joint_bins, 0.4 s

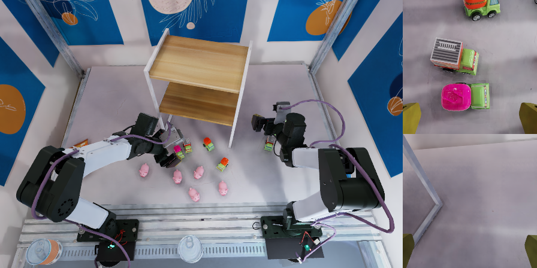R joints 0 87 25 39 -10 6, 395 -278 102, 90 19 -39, 13 -98 -16, 93. L joints -26 88 43 -13 24 32, 279 95 59, 23 -57 -79, -91 -41 3, 80. Camera -110 -11 850, 50 0 -87, -2 -100 -1

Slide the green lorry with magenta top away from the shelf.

128 128 128 128 128 128 255 125 143 124 148 126 125 219
